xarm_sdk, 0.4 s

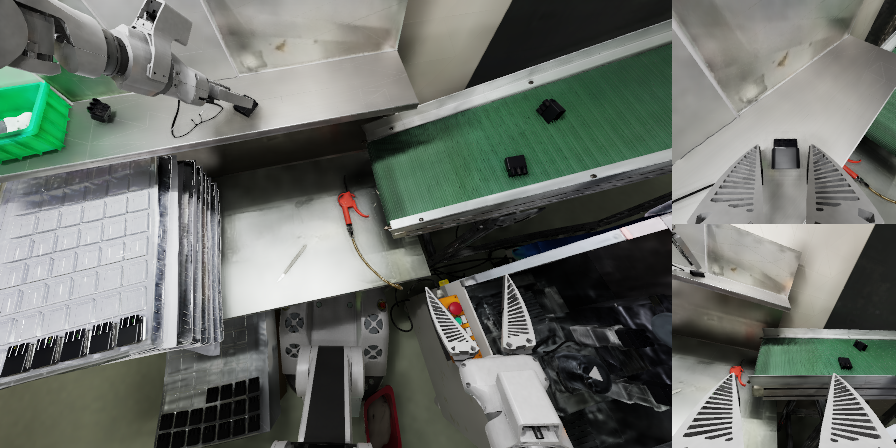R 365 -260 438, 93 1 -36, 12 -95 30, 119. L 796 205 471, 54 -35 -76, -54 -84 0, 62. Camera 308 -35 890, 37 2 -93, 0 -100 -2
right.set_servo_cartesian([365.1, -259.7, 437.8, 140.4, -61.9, 43.5])
right.set_gripper_position(839)
left.set_servo_cartesian([796.4, 205.2, 471.2, 179.8, -40.1, -32.8])
left.set_gripper_position(440)

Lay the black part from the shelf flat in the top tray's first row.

right.set_gripper_position(844)
left.set_servo_cartesian([800.6, 200.1, 446.9, 179.9, -40.0, -33.1])
left.set_gripper_position(387)
